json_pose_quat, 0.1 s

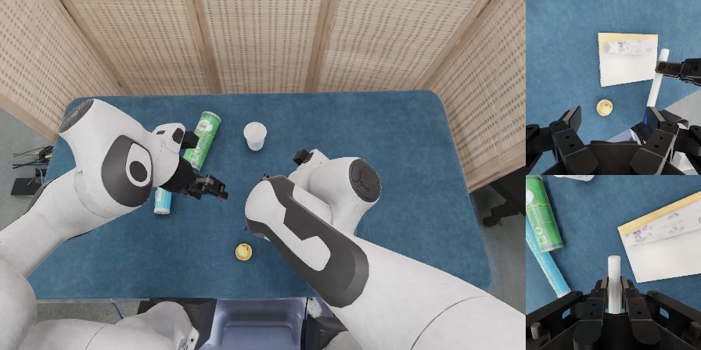R 362 20 185, 11 46 -88, -36 -81 -46, 13. L 331 157 233, -5 -47 -88, -6 -88 47, 74. Camera 158 1 878, 35 6 -93, 15 -99 -1
{"right": {"position": [0.362, 0.020, 0.185], "rotation": [0.242, -0.951, 0.193, -0.011], "gripper": 0.013}, "left": {"position": [0.331, 0.157, 0.233], "rotation": [0.241, 0.970, -0.034, -0.015], "gripper": 0.074}}

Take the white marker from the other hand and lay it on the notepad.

{"right": {"position": [0.356, 0.003, 0.175], "rotation": [0.218, -0.942, 0.255, -0.013], "gripper": 0.000}, "left": {"position": [0.344, 0.186, 0.229], "rotation": [0.219, 0.975, -0.025, -0.012]}}
